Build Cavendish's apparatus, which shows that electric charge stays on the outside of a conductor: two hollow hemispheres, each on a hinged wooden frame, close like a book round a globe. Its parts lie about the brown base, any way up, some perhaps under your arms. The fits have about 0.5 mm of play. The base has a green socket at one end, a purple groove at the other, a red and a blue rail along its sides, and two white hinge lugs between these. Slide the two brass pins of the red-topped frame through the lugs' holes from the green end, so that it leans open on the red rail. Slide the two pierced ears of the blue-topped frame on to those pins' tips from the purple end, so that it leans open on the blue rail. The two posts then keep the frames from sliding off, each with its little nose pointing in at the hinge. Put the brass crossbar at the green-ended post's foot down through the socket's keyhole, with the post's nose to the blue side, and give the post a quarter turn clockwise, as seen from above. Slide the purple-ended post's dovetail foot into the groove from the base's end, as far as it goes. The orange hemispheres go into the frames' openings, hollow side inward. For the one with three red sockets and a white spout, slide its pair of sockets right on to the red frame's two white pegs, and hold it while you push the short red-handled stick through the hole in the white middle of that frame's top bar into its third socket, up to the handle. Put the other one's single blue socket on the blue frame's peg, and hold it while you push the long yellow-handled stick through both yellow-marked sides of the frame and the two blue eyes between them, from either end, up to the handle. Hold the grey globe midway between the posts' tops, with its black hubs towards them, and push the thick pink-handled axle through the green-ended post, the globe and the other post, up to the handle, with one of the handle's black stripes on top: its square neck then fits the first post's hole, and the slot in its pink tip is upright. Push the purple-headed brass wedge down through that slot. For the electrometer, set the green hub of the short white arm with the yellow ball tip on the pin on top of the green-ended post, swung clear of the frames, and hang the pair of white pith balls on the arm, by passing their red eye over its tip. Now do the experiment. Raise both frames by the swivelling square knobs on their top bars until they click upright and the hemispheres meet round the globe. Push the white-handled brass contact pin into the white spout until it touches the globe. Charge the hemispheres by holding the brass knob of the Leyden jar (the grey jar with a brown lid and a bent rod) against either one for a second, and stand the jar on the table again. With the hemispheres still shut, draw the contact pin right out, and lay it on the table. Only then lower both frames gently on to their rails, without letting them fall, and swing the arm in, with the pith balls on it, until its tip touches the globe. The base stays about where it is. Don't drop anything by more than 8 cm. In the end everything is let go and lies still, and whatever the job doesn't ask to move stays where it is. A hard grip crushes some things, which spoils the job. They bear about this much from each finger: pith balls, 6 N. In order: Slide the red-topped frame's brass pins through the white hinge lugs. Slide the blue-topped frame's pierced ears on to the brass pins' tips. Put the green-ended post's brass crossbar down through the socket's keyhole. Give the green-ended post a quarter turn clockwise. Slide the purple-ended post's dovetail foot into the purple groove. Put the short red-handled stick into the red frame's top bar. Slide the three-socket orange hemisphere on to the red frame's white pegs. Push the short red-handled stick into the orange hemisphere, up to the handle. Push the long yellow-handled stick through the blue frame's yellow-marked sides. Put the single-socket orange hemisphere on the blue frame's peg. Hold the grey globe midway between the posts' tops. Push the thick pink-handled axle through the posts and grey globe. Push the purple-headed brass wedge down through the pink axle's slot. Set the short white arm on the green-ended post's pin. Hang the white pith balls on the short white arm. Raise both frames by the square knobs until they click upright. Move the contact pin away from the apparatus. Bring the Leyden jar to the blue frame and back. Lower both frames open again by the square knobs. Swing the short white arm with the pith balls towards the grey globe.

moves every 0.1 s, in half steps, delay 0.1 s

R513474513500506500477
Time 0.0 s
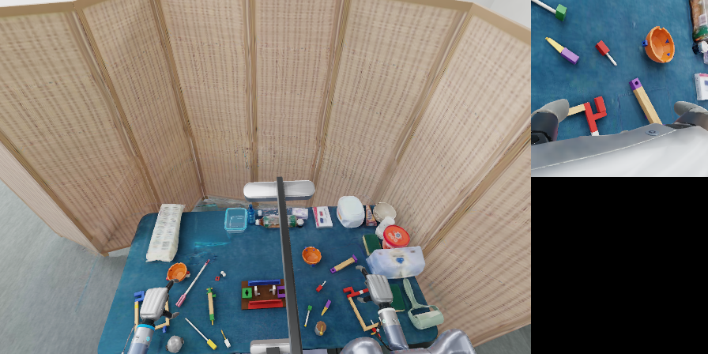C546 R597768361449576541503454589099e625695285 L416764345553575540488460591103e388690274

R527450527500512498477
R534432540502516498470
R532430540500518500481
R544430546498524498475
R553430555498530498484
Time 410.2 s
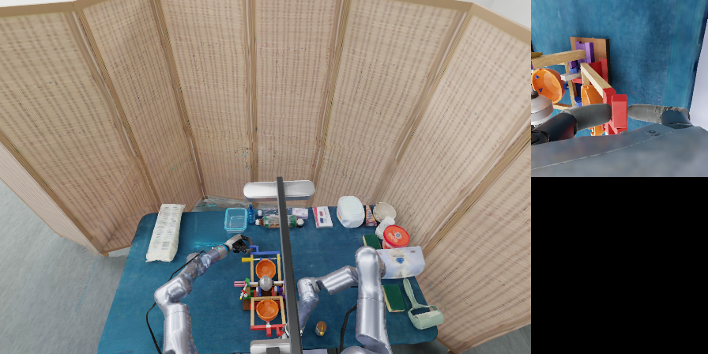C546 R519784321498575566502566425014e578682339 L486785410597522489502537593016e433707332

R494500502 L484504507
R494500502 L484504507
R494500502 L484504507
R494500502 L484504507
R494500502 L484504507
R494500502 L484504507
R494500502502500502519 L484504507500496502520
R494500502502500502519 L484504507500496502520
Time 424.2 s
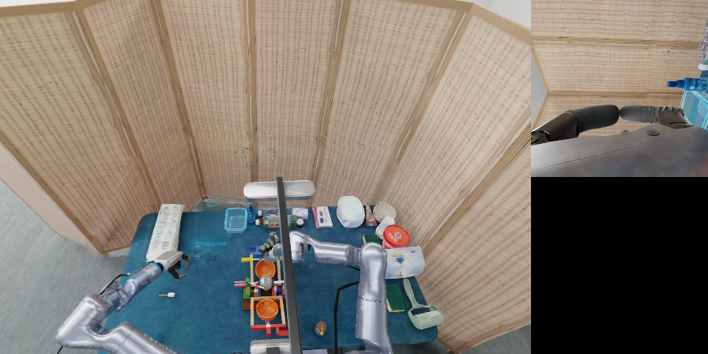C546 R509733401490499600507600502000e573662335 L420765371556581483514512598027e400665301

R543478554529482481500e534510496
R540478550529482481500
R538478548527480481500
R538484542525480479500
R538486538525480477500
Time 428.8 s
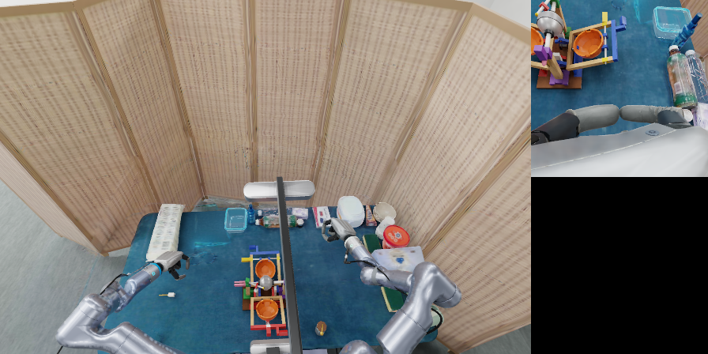C546 R563744400431572509497485599000e607662315 L420765371556581483514512598027e400665301

R529528471506482466500
R529530471506482466500
R530530467506480466500
R532530468504480466500
R534530468504482466500
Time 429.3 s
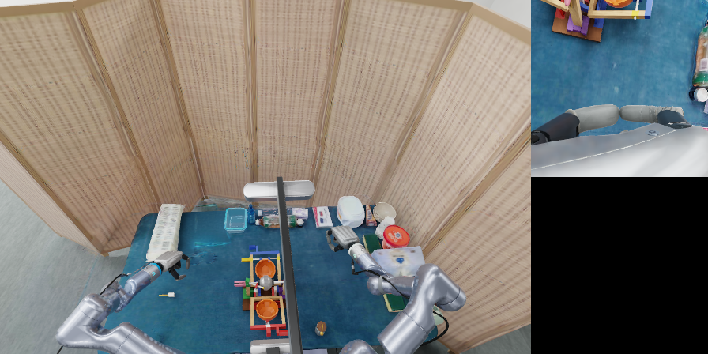C546 R571753392459591502472485595000e608662313 L420765371556581483514512598027e400665301

R532530468504482468500
R532530466504480468500
R534530464504480468500
R532528466502482470500
R525524471501484476500
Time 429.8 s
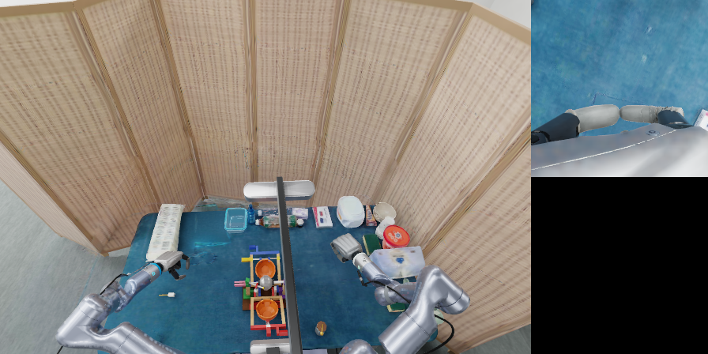C546 R579760384486599500453493588000e609662311 L420765371556581483514512598027e400665301

R519518477501488480500
R513510487501494488500
R509508488500496492500
R511508489501494490500
R509512486500494492500
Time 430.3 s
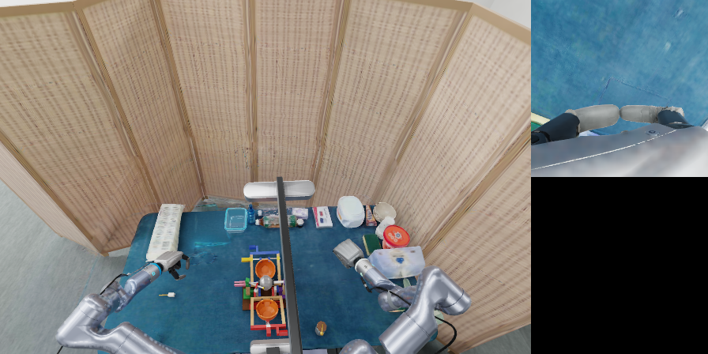C546 R583763381497600501447498585000e609662311 L420765371556581483514512598027e400665301

R509510488500494492500
R508508490500494492500
R508508490500494492500
R508508490500496492500
R504506492
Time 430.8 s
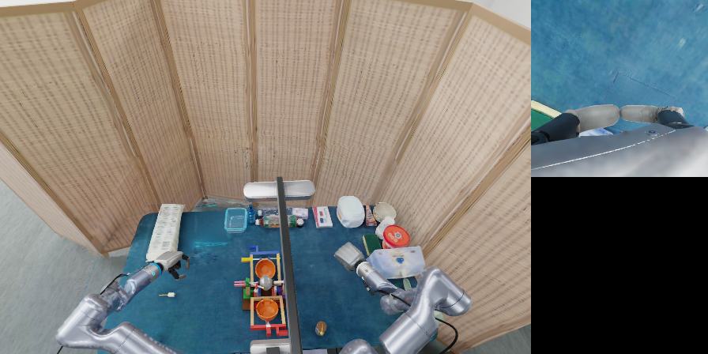C546 R585764379504600502443501582000e610662311 L420765371556581483514512598027e400665301

R500504496
hold
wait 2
R500500498500498500539
R500500498500498500539
R500500500500500500525
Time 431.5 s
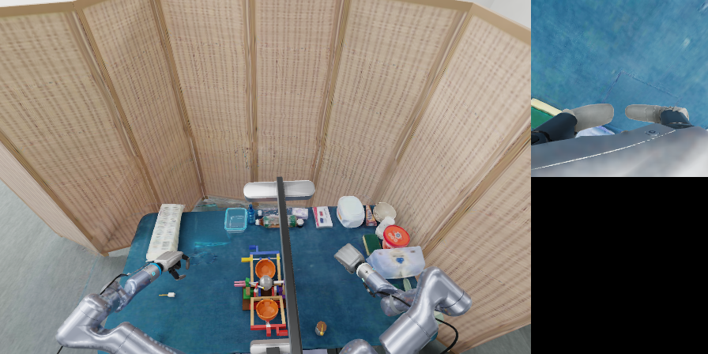C546 R585765378504600501443501582031e610662311 L420765371556581483514512598027e400665301

R500500500500500500506
hold
hold
hold
hold
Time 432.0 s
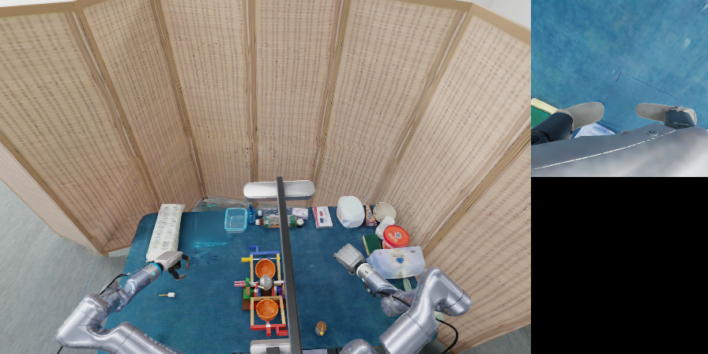C546 R585765378504600501443502582032e610662311 L420765371556581483514512598027e400665301

hold
hold
hold
hold
hold
